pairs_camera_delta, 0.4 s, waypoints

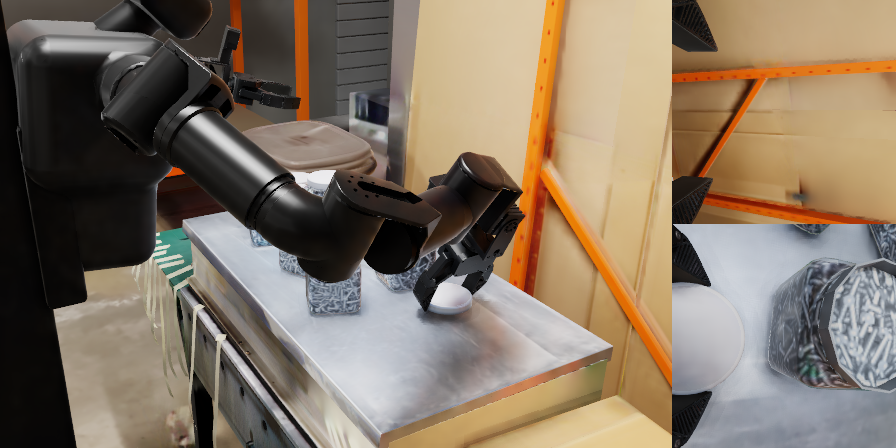R 190 138 1299, -20 68 70, 88 -19 44, 90. L -80 -288 1677, 94 12 31, 24 40 -89, 103. Camera 813, 0 -92 -39

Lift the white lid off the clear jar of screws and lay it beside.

R: position x=-2 y=+2 z=+3 rotation rx=-0.4 ry=+0.2 rz=+0.0 grip=+13
